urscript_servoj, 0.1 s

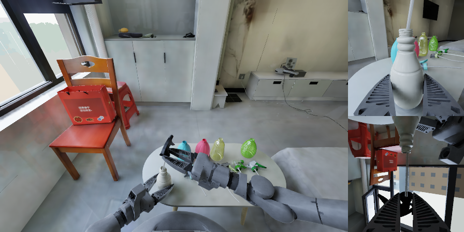R joints -23 -64 -83 -106 -136 -40 -10, 411 54 276, 41 91 6, -91 41 0, 30. L joints 79 14 4 -89 -3 -19 -32, 424 74 52, 74 -62 -26, -64 -77 0, 82. Base. Camera 41 23 734, 81 1 -59, 0 -100 -1
servoj([-0.4015, -1.1228, -1.4433, -1.8534, -2.3668, -0.7044, -0.1744]) # right
rq_move(192) # right
servoj([1.3807, 0.2502, 0.0612, -1.5530, -0.0539, -0.3235, -0.5657]) # left
rq_move(82) # left
set_base([0.000, 0.000, 0.0000])

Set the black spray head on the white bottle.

servoj([-0.4120, -1.0867, -1.4465, -1.8011, -2.3752, -0.7234, -0.1800]) # right
rq_move(255) # right
rq_move(167) # left
set_base([0.000, 0.000, -0.0005])
